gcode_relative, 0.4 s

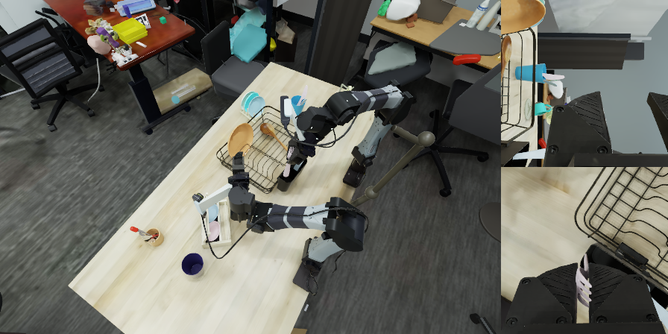R 242 42 263, 40 35 -85, 49 -86 -13, 10. L 376 155 294, 56 -83 -1, 1 0 100, 47. Camera 63 583 1060, 29 -46 -84, -85 -53 0

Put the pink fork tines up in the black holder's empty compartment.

T1 G91 G1 X-0.1 Y0.6 Z0.1 A-0.6 B-0.2 C0.2 S0.0
T2 G91 G1 X0.0 Y0.0 Z0.0 A0.0 B0.0 C0.0 S47.9
